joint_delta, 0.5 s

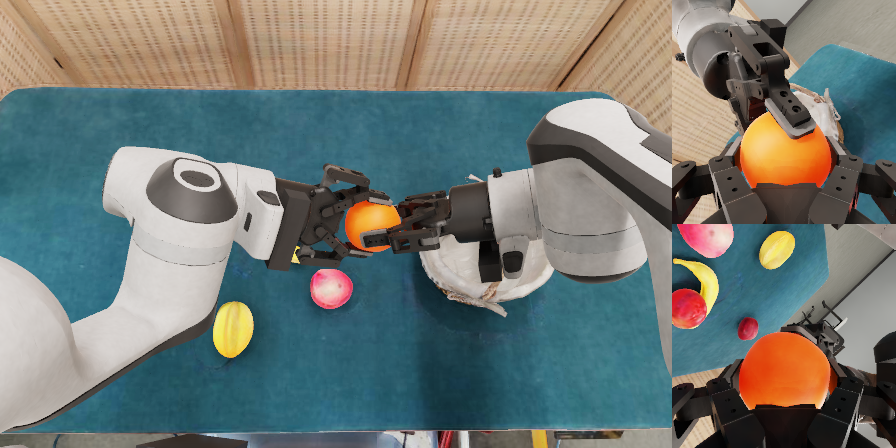R joints 13 -5 -11 -143 69 106 44, 411 -30 278, -10 90 -42, -73 22 64, 69. L joints -34 -12 19 -151 -86 126 133, 410 -26 280, 11 -90 -42, -74 21 -64, 68. Camera 175 11 884, 36 2 -93, 12 -99 2

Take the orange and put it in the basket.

R500500500501499499500460 L500500500501501500500517
